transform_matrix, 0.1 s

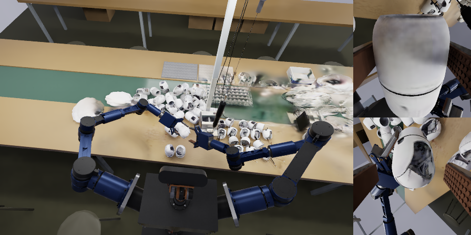R 373 -42 273, 55 60 -58, -69 -7 -72, 73. L 425 -9 211, -33 -86 -39, 64 -51 58, 68. Camera -183 19 1285, 55 3 -83, 9 -100 3
right matrix: 0.474 -0.688 0.550 0.373 -0.798 -0.071 0.598 -0.042 -0.372 -0.722 -0.583 0.273; gripper: 0.073
left matrix: 0.696 0.635 -0.334 0.425 0.052 -0.509 -0.859 -0.009 -0.716 0.581 -0.388 0.211; gripper: 0.068

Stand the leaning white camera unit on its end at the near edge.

right matrix: 0.473 -0.688 0.551 0.373 -0.799 -0.071 0.597 -0.042 -0.372 -0.723 -0.583 0.273; gripper: 0.075
left matrix: 0.694 0.639 -0.330 0.427 0.057 -0.506 -0.860 -0.009 -0.717 0.579 -0.388 0.212; gripper: 0.058
